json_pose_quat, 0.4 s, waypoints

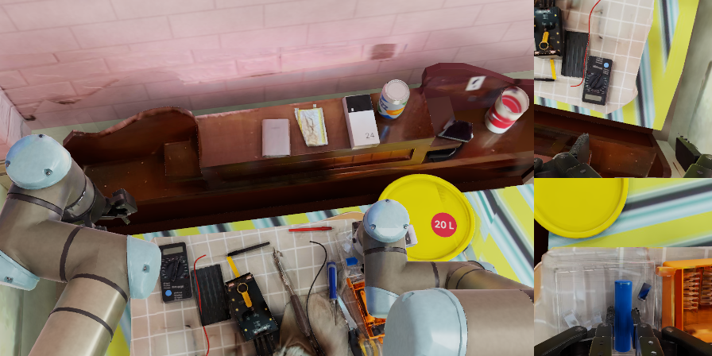R 427 -205 7, 0 -1 -100, -99 -13 0, 18. L 470 300 260, 0 0 -100, -26 97 0, 88. Camera 168 21 1267, 35 -3 -94, -7 -100 0
{"right": {"position": [0.427, -0.205, 0.007], "rotation": [0.002, 0.751, -0.661, 0.002], "gripper": 0.018}, "left": {"position": [0.470, 0.300, 0.260], "rotation": [0.002, 0.130, -0.992, 0.002], "gripper": 0.088}}

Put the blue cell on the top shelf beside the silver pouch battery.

{"right": {"position": [0.430, -0.205, 0.034], "rotation": [0.002, 0.748, -0.664, 0.001], "gripper": 0.000}, "left": {"gripper": 0.087}}
